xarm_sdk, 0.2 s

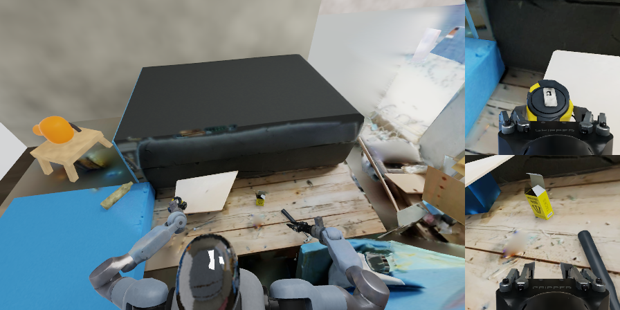R 495 -405 115, 55 55 -64, 46 -83 -32, 41. L 597 329 222, 72 27 -64, 34 -94 -1, 72. Camera -93 -65 1387, 69 2 -72, -1 -100 -3
right.set_servo_cartesian([494.8, -404.9, 114.9, -153.2, -44.6, 9.2])
right.set_gripper_position(338)
left.set_servo_cartesian([596.6, 329.4, 221.9, -179.0, -50.1, 19.1])
left.set_gripper_position(592)

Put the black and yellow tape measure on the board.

right.set_servo_cartesian([490.0, -435.4, 111.1, -157.8, -44.4, 13.0])
right.set_gripper_position(347)
left.set_servo_cartesian([621.8, 319.6, 225.5, -179.9, -50.5, 19.0])
left.set_gripper_position(250)
